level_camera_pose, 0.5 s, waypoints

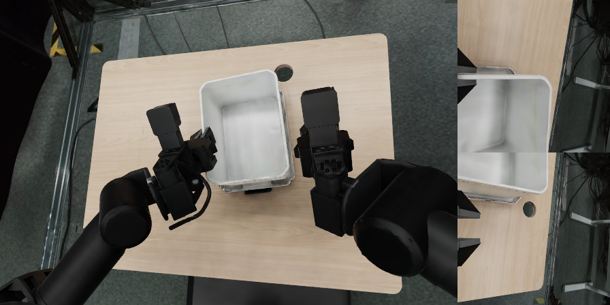R 2 622 178, -7 74 66, 100 1 9, 23. L -239 682 196, 0 77 64, 99 -9 10, 7. Camera 811, -26 94 21, 96 26 0
R501655294493574566600501509023 L440670299500577564599491510007

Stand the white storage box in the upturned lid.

R501655294493575566600501509023 L440671299500576564599491510000
